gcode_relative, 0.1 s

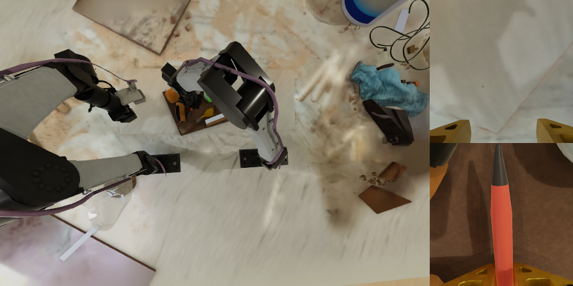R 279 70 40, 0 1 -100, -44 -90 -1, 9. L 224 316 152, 0 -1 -100, -86 -51 0, 42. Camera 52 -3 674, 4 -4 -100, -6 -100 4

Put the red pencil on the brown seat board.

T1 G91 G1 X0.0 Y0.0 Z0.0 A0.0 B0.0 C0.0 S0.0
T2 G91 G1 X0.0 Y0.0 Z0.0 A0.0 B0.0 C0.0 S41.6
